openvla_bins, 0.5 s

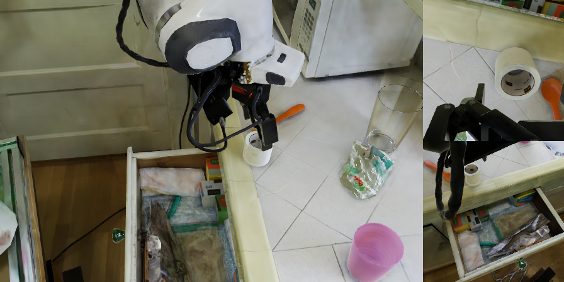R 92 -16 801, 17 64 75, -31 -69 65, 88. Camera 641, 0 -70 -72

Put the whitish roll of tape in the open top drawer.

128 128 128 128 128 128 255
